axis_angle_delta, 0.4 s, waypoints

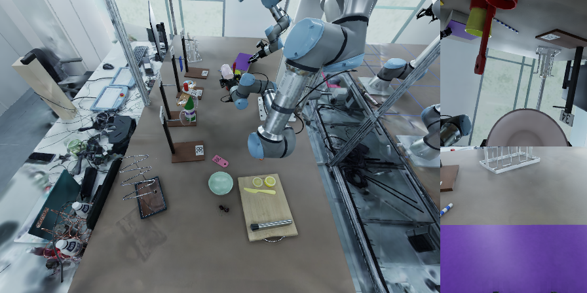R 171 -599 58, 73 -22 -65, -29 -96 1, 54. L 379 -41 257, 28 -96 -2, 95 27 -18, 76. Camera 403 1107 996, 1 -59 -80, -100 -4 2

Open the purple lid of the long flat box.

right position: -0.1 0.1 0.0; rotation: 1.00 -0.02 0.01 0.6; gripper: 1.4
left position: 0.0 0.0 0.0; rotation: 0.55 0.26 -0.79 0.1; gripper: 3.6
